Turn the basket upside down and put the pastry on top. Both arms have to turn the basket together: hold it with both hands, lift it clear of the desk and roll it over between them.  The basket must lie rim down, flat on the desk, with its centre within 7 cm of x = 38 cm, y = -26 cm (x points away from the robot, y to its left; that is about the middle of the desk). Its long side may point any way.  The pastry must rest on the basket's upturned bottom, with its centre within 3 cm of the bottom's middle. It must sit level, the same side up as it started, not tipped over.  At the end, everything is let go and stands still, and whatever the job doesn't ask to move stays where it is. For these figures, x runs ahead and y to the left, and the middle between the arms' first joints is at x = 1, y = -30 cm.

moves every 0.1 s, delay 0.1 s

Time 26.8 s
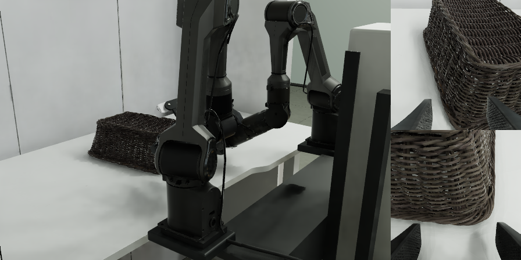C519 R506612538420551531539505592068 L479595508446543573577489563048

R501492519497500496506 L501467518508511496500
R502492520497500496506 L501466517509512497500
R503492519497499497500 L501466516509512498500
R505492521497499497506 L501465513509513499500
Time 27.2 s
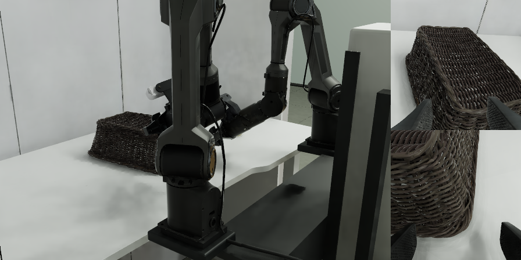C519 R506609545423555531542508590075 L477582514454534582582479554048

R506492523497500497506 L500464511510513500500
R506493522498500497500 L501467509509513500500
R510493525498500497506 L501466505508514502500
R513492530498500496506 L501465501508516504500
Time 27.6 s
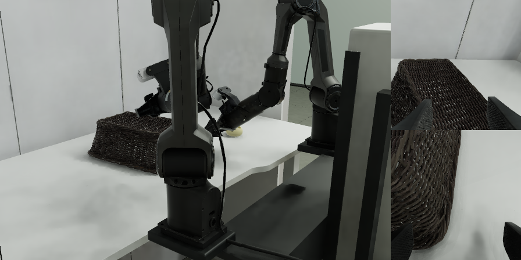C519 R508606554425559532546512588083 L475567518465519592587471539048

R513493525499500497500 L502472500505514505500
R517494525500500496500 L504480495502514507500
R521494528500500496500 L505486490499514508500
R523494530500501495500 L503489488498514509500
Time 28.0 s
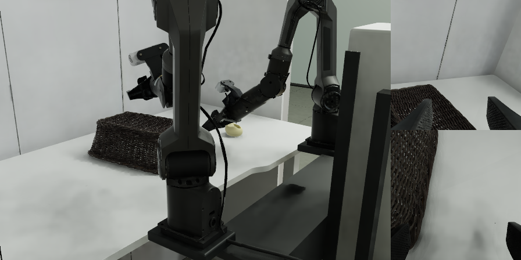C519 R513604565428561533551513585086 L474556517477508597594474524048

R526496529501501495500 L503500484493513510500
R529497528501502494500 L502510480488511510500
R531498526502502494500 L501517479486510510500
R532499523502502494500 L497526476483507509500
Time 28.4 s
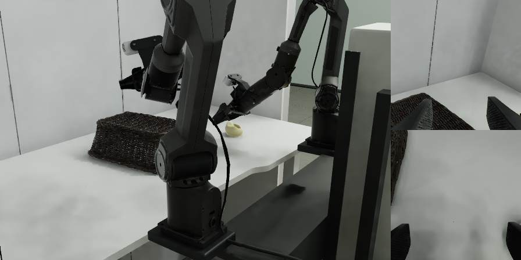C519 R521602575433565537556511582086 L474553513490509599598484511048

R532500520502502494500 L495530475481505509500
R529500516502502494500 L493531476482502508500
R519500509501500495500 L494524482486500506500
R516501505501500496500 L493522484488499504500
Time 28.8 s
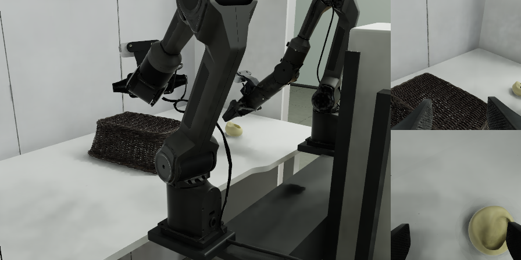C519 R530602581438567540560507580086 L473558507495521598599492507048

R514501504501500496500 L491521485488498504500
R514501504501500497500 L490521485488497504500
R513501504501500497500 L491519486489497504500
R511501502501499497500 L491517487491497503500
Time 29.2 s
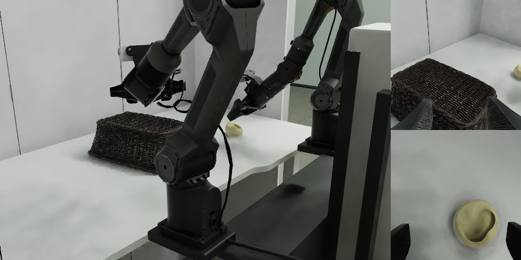C519 R533602584441569542561505579086 L473562503495529596600495506048

R510501502501499497500 L491515488492497503500
R510501502 L491515488492497503500
R510501501501500497500 L492514489492497503500
R509501501 L493513489493497503500
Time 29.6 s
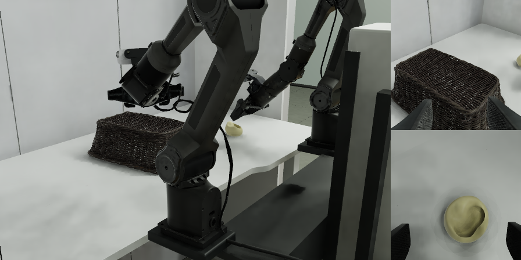C519 R536602585442570542562504578086 L472565501495534594600496506048

R507501500 L493511491494497503500
R506501500 L493509493495497503500
R504500498 L493508494496497503500
R503500498 L493507494496496503500
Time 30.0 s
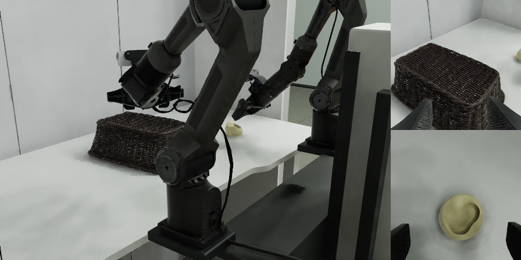C519 R537602586443570543563503578086 L472566500495536593600497506048

R503501498 L493507494496496503500
R503501498 L493507494496496503500
R502500498 L494506495497497502500
R501500499 L496504497
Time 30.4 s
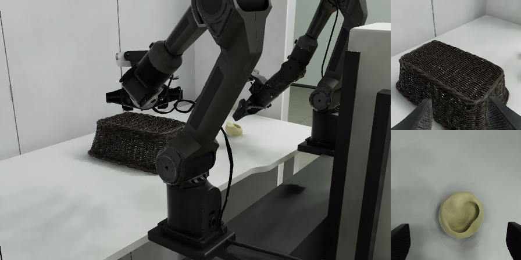C519 R538602585444571543563503578086 L470567499493538592600499508048

L498502499
hold
hold
hold
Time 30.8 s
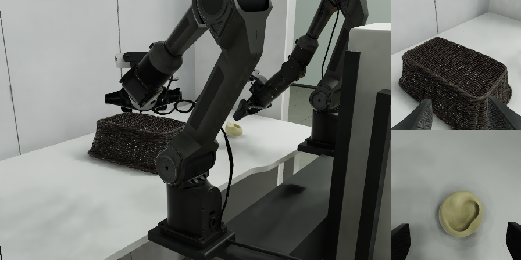C519 R538602585444571543562503578086 L470568499491539592600499510048

hold
R494512506499500499500
R489523512499501498500
R484525515499501498500
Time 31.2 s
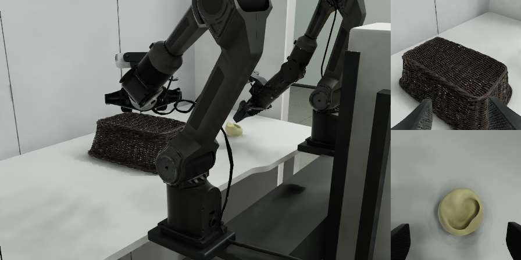C519 R538606585446573541562502579086 L470568499491539592600500510048

R482520517
R484516515
R487513513501502502500
R489511511501502502500
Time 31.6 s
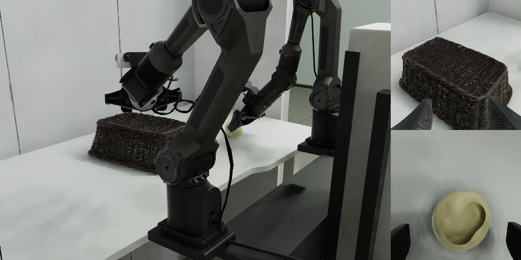C519 R534613589447574540561501579086 L470568499491539592600500509048

R491508510501502502500
R493506509
R493506508
R493506508
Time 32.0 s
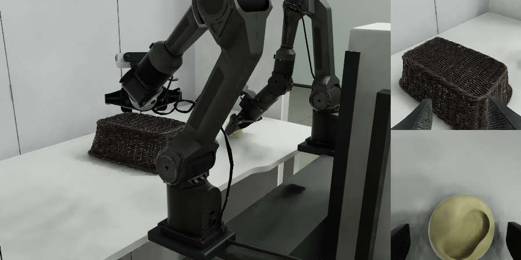C519 R532616590446574540562502579086 L470568499491539592600500509048

R493506508
R493506508
R495504507501502501495
R496501506501502501495
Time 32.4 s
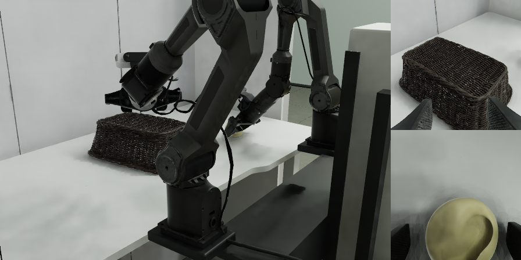C519 R531618591446574540562502579084 L470568499491539592600500509048

R497500505501502502492
R497500504501502502492
R497500504500501501492
R498500503500501501492
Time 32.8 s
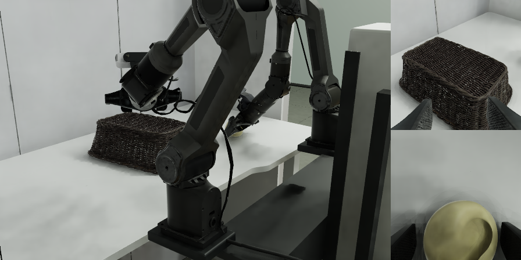C519 R530618592446573541562502578074 L470568499491539592600500509048

R498500503500501501492
R500501502500501500492
R499500502500501500492
R499499501500501501492
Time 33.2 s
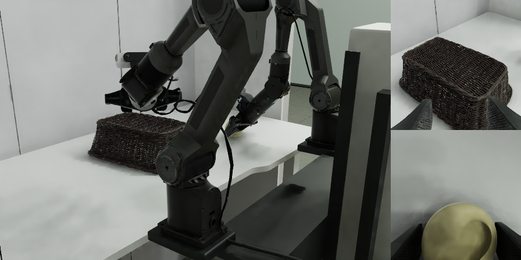C519 R530618592446573542562502578061 L470568499491539592600500509048

R500500500500500500492
R500500500500500500492
R500500500500500500492
R500500500500500500495
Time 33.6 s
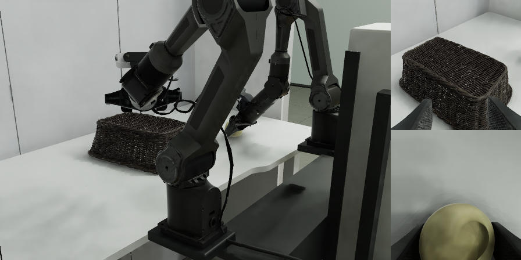C519 R530618593446573542563502578056 L470568499491539592600500509048

R500500500500500500495
R500500500500500500506
hold
hold
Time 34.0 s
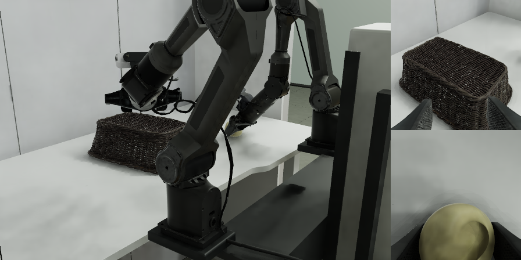C519 R530618593446573542563502578056 L470568499491539592600500509048

hold
R497483498500499500500
R495466496500498500500
R487454490500495500500
R480450484499492500500
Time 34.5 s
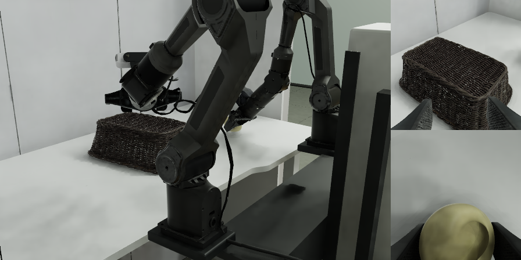C519 R529612592446573542562501579056 L470568499491539592600500509048

R472453477499488500500
R466456472499486500500
R465465471499485500500
R467472472500486499500
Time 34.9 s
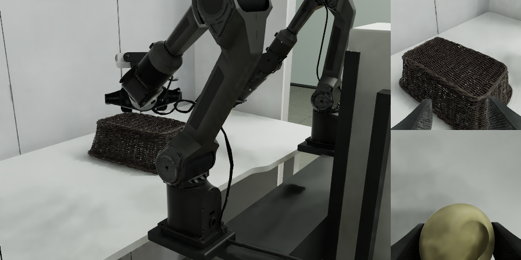C519 R519597586440573534552503585056 L470568499491539592600500509048

R470477475500487500500
R470479475500488500500
R468480475500488500500
R468483475500488500500
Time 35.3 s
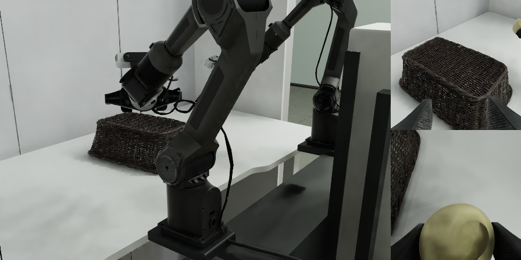C519 R506589577435572524538503592056 L470568499491539592600500509048

R468488475500489500500
R468490473500489499500
R468491474500489499500
R467491473500490499500
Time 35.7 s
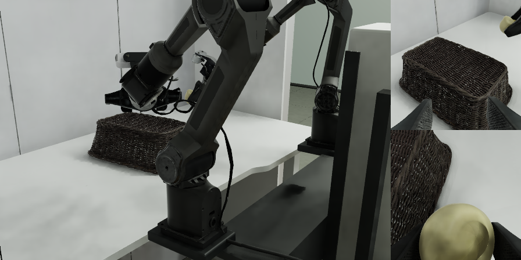C519 R496586570433572517528504596056 L470568499491539592600500509048

R467492473500490499500
R468493473500491500500
R467495473500491500500
R466496473500491500500
